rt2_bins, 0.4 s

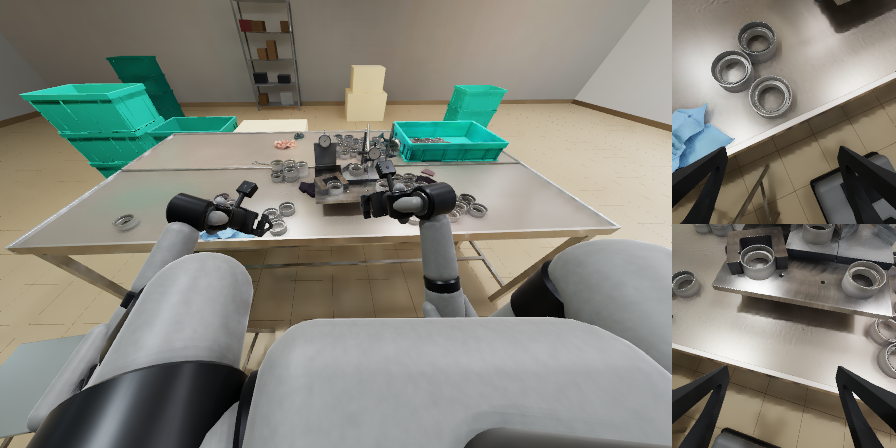R 523 -70 201, 75 22 -63, 29 -96 0, 89. L 501 307 140, 60 -25 -76, -39 -92 0, 89. Base. Camera 65 60 575, 70 -1 -71, -1 -100 0

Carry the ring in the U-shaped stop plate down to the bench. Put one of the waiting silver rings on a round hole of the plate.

0 128 128 128 128 128 128 3 128 128 128 128 128 128 2 144 126 128
